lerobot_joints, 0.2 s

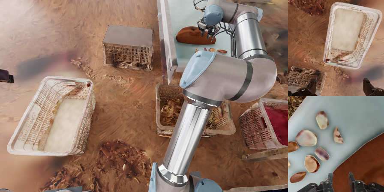R joints 67 -47 47 -107 -101 26, 816 -543 586, 18 -30 -94, 77 63 -6, 32. L joints 73 -127 111 -102 -82 -16, 373 348 762, 49 0 -87, -3 100 -2, 88. Camera 92 -35 1102, 50 -11 -86, -11 -99 6
{"right_j1.pos": 67.0, "right_j2.pos": -46.7, "right_j3.pos": 47.3, "right_j4.pos": -106.8, "right_j5.pos": -101.5, "right_j6.pos": 26.4, "right_grip.pos": 37, "left_j1.pos": 72.8, "left_j2.pos": -126.6, "left_j3.pos": 111.2, "left_j4.pos": -102.1, "left_j5.pos": -81.7, "left_j6.pos": -16.4, "left_grip.pos": 100}

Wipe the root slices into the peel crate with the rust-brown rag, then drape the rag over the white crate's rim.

{"right_j1.pos": 69.4, "right_j2.pos": -43.4, "right_j3.pos": 43.5, "right_j4.pos": -106.5, "right_j5.pos": -103.5, "right_j6.pos": 38.1, "right_grip.pos": 37, "left_j1.pos": 72.8, "left_j2.pos": -126.6, "left_j3.pos": 111.2, "left_j4.pos": -102.1, "left_j5.pos": -81.7, "left_j6.pos": -16.4, "left_grip.pos": 100}
